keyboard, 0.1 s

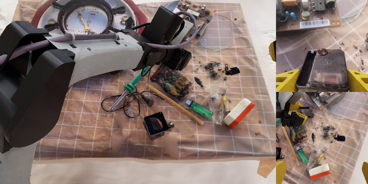R 299 306 251, -33 80 50, 91 14 38, 94. L 112 508 381, 51 72 48, 75 -10 -65, 56. Camera 556, -1 90 43, 100 2 0

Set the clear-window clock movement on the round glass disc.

R> a7 f7 w6 i1 q4 j1 x5 L> a1 s1 k1 e4 x5
